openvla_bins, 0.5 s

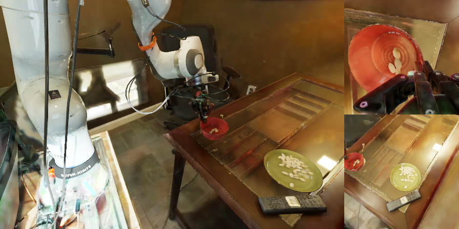R 141 26 812, 21 90 37, -62 -17 76, 4. Camera 577, -3 -81 -59

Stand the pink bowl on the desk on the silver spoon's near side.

86 122 143 128 128 128 1
